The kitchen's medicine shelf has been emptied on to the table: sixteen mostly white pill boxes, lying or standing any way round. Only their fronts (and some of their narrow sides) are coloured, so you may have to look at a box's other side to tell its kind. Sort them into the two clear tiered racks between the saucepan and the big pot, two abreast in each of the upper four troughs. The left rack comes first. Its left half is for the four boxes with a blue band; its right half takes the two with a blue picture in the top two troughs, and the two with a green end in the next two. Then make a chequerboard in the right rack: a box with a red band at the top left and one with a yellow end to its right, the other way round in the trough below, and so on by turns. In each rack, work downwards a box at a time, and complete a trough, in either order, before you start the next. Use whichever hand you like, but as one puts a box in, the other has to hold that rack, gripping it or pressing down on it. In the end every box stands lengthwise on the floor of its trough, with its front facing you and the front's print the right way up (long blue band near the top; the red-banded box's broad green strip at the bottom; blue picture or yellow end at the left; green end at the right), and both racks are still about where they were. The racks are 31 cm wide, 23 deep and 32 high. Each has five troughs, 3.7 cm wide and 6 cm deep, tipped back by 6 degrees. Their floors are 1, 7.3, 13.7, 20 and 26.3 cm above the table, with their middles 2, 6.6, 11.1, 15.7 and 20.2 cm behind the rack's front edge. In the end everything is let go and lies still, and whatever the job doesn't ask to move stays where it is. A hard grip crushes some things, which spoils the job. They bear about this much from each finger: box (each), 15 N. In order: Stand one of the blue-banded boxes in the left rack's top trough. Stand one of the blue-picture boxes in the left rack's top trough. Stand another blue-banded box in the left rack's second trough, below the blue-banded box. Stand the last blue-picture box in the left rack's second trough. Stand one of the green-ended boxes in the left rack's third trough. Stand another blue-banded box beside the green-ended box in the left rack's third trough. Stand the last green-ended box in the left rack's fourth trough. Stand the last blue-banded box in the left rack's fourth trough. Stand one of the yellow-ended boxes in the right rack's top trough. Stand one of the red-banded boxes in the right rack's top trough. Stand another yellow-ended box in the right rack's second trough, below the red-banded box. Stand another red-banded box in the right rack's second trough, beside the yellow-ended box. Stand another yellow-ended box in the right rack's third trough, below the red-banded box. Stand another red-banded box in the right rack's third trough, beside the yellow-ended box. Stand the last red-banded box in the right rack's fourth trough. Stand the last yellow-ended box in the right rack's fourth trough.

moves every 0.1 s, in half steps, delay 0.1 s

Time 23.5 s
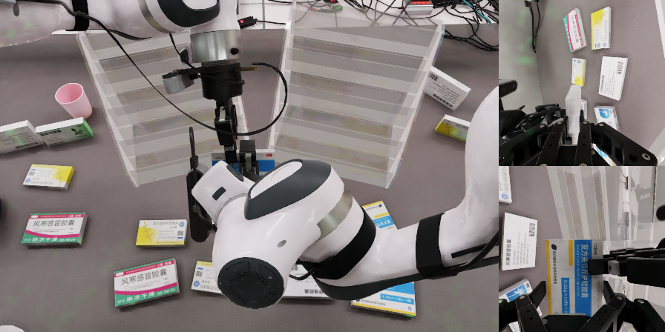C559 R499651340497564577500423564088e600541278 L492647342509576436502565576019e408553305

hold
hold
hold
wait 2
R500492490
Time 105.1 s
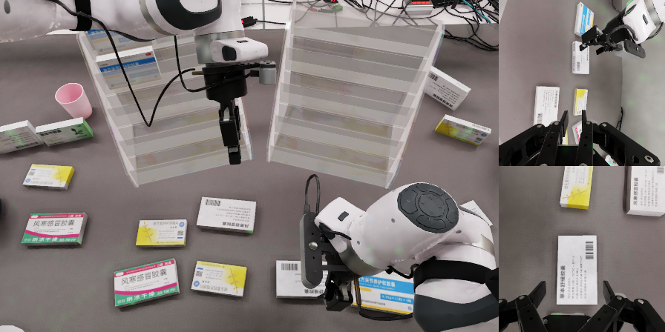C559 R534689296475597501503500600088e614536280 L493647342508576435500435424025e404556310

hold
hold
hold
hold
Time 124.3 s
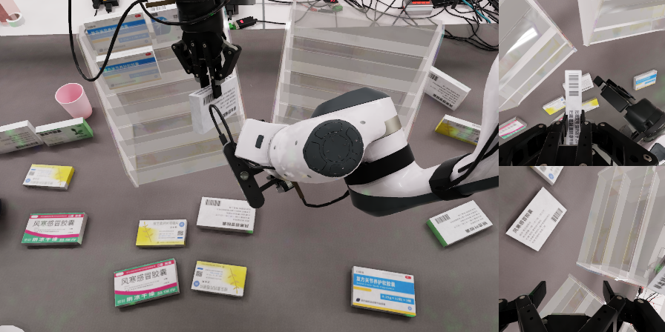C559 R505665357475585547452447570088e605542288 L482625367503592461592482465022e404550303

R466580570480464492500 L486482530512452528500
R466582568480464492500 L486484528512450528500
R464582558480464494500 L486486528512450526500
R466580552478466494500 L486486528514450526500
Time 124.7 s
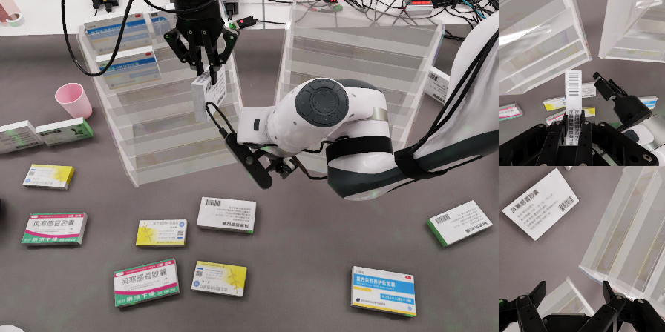C559 R504675365475591533435459564088e604550300 L481622372502594467599494488022e405549303

R470572538482472496500 L484486530514450524500
R472562530484478500500 L486486532514450522500
R474542522490488502500 L488488534516448522500
R476526516494494504500 L488490536516448520500
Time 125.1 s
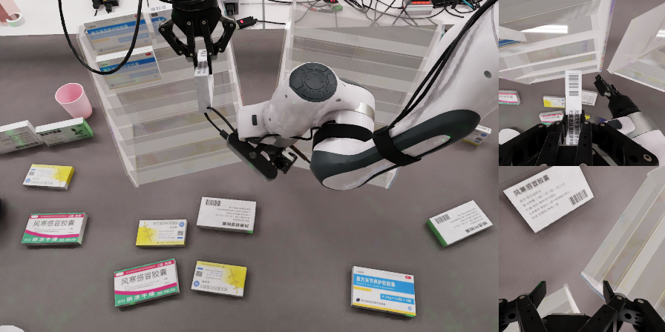C559 R503684368474594523425466557088e605557310 L479620376499596473599505514022e405549302

R480514514 L492492536518448520500
R482506512 L492492538518448518500
R486504514 L494492538518448516500
R488506516 L492492538518448516500
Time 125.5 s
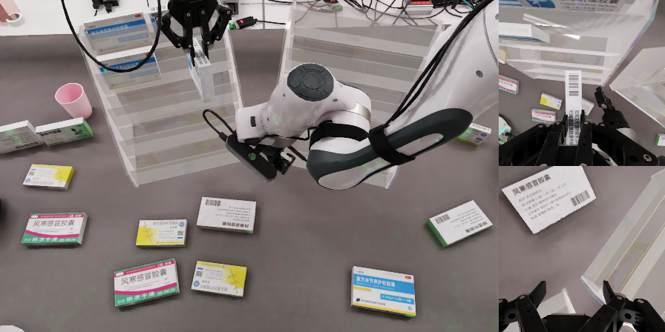C559 R501685368474594522425466556088e605560312 L477618381497598479591511540022e406549301

R490508514 L492494540520448514500
R492510510 L492494540520448514500
R494508506 L492494538520446514500
R496504502 L492494538520446512500
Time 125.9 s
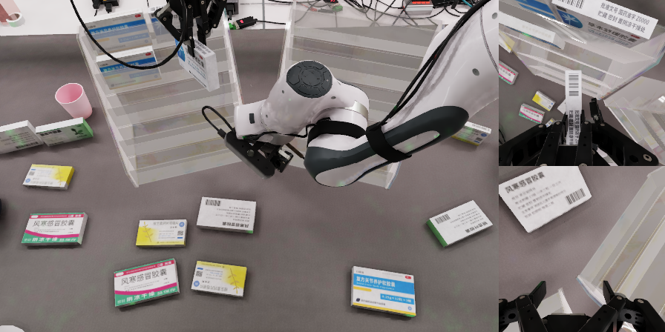C559 R500686370472594521426465557088e605561313 L476617386496599487577512563022e407549300

L492494538520446512500
R500496498 L492494538520448510500
R502496498 L492496538520448510500
R504496498 L492496538520448508500
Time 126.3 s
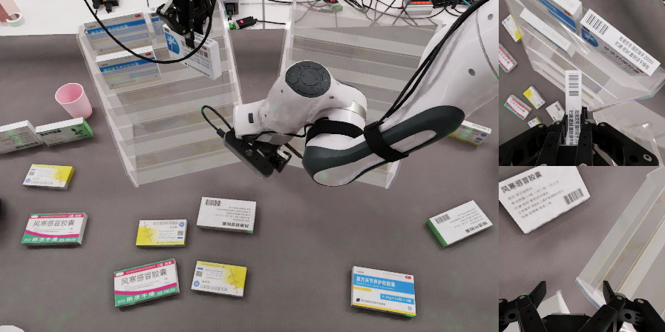C559 R499686370472594521426465557088e605562314 L475615392494600494556508582022e407549300

R504496498 L492496538520446506500
R504496498 L492496540522446506500
R504496498 L492498540522446506500
R504496498 L492498538522448506500
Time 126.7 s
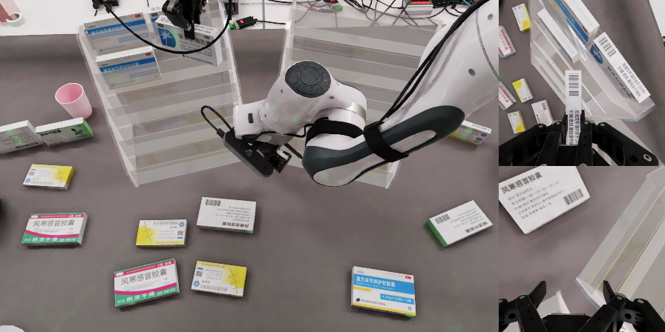C559 R499686370472594521426465557088e605562314 L473614397493600501532501595022e408549299

R504496498 L492502536520448504500
R504496498 L492504536520448502500
R504498498 L494508528516462502500
R504498498 L494512526516466502500
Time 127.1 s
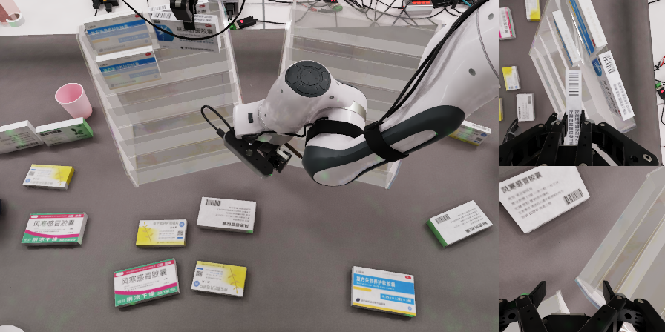C559 R500686370472594521426465557088e605562314 L472613402492599508507493599022e408548299

R504500498 L494516524514468502500
R504500496 L494516522514466502500
R504502496 L494514516510476504500
R504502496 L496516514512476502500
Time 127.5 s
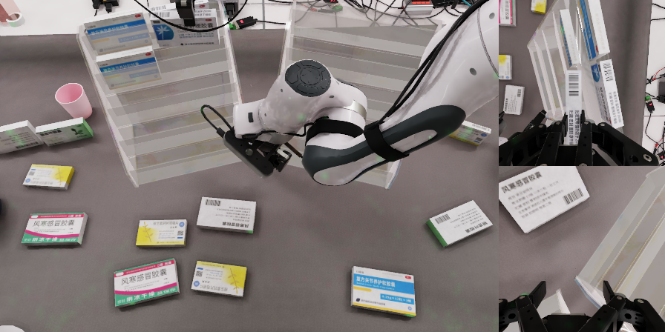C559 R500686370472594521426465557088e605562314 L471614405491599511492488599022e409548298

L496520516512474502500
L496524518514472502500
L494522514512474502500
L496518510510482502500
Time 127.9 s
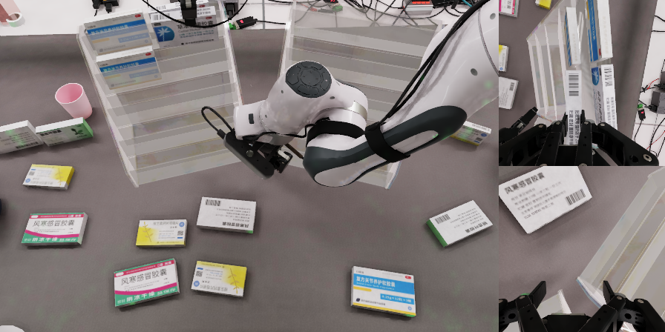C559 R500686369473594521425466557088e605561314 L471615407490598515480483597022e409548298

L498512506506490502500
L498508502504494504500
L498508502504496504500
L498508502504496504500
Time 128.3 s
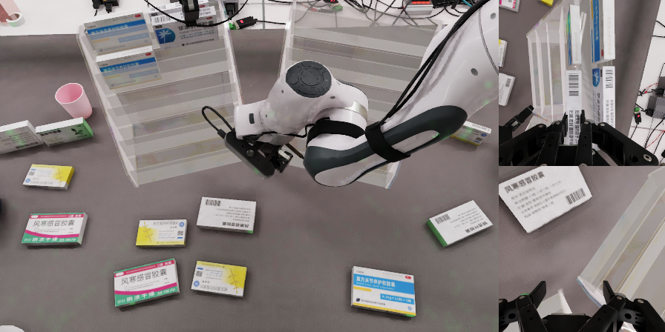C559 R500686370473594521425466557088e605561314 L471616408490598516477482596022e409548298

L498508502
L500506500
hold
hold
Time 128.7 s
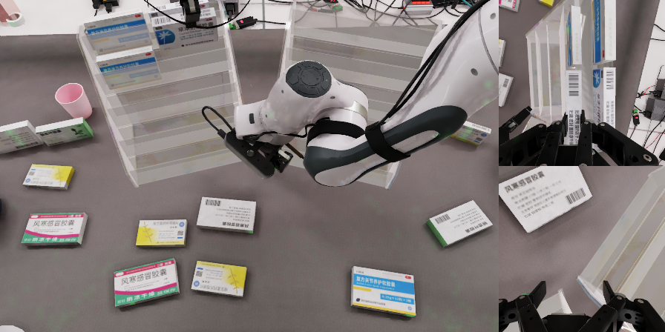C559 R500686370473594521425466557088e605561314 L471617408488598517476481595022e410548297

hold
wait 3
R498506502 L502498502502500492500
R498512500 L504498504502500484500
R498516500 L500498500500500486500
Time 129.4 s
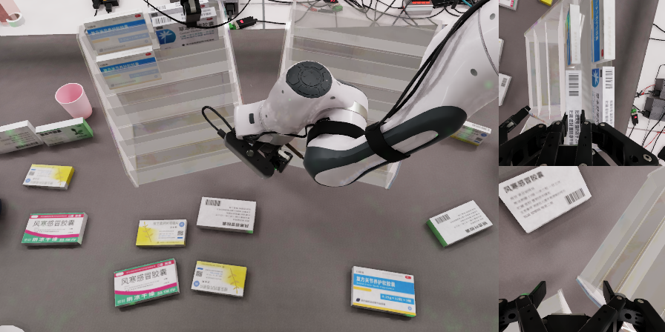C559 R500686370473594521426465557088e605561313 L471617409490598519476479595022e409548297

R498520500 L498498492498498488500
R496522500 L498496488496498490500
R496524502 L502496488494498492500
R494526502 L502510488494500492500
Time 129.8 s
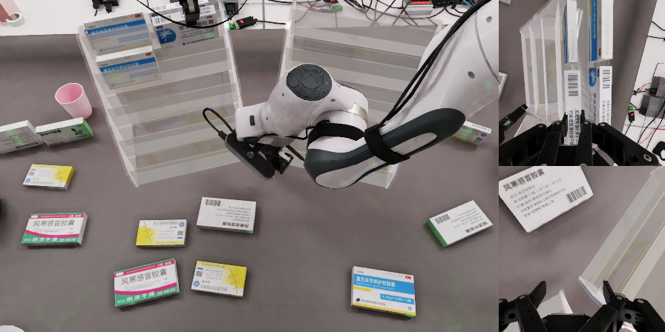C559 R501687370473594521426466558088e604562313 L470617410491597521476478594022e408547296

R492528502 L504524488494500492500
R492526502 L504536488496500492500
R490522502 L504542488496500494500
R492520502 L504542488496500494500
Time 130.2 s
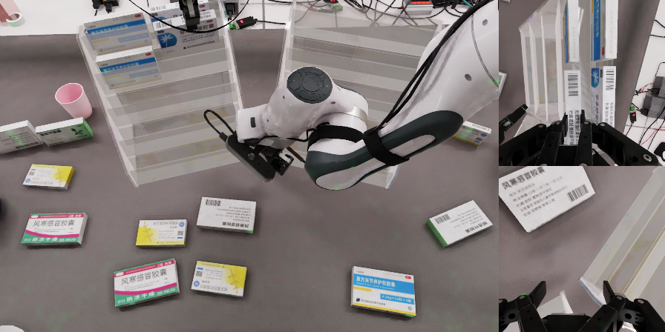C559 R501689369473594521426465558088e604562313 L470621410492598520476479595022e408547296

R492520502 L504534486496500494500
R492520502 L506528488496498494500
R492520502 L508516488496498494500
R492520502 L508512490496500494500
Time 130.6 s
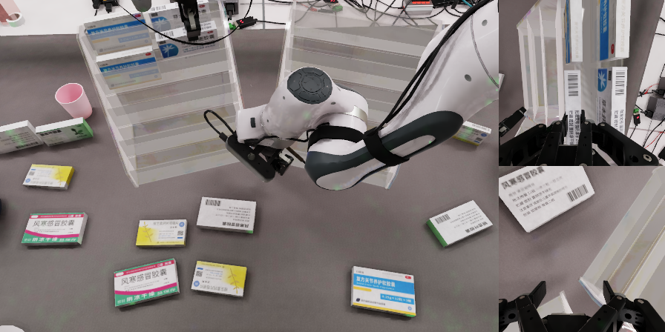C559 R501689370473594522426465557088e604562313 L470626409492598520475479595022e408547296

R494518502 L510512490496500494500
R494518502 L510514490496500494500
R494518502 L510518490496500494500
R496518500 L510516490496500494500
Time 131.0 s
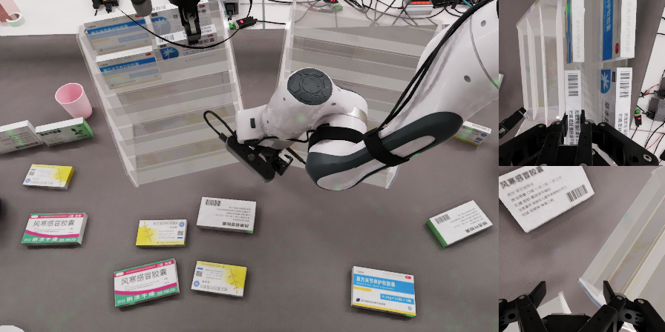C559 R500689370472593522426464557088e604562314 L470628409492598520475479595022e408547296

R496518500 L510510492496500494500
R498518500 L512506492496500494500
R498518500 L512502492496500494500
R498518500 L512500492496500494500
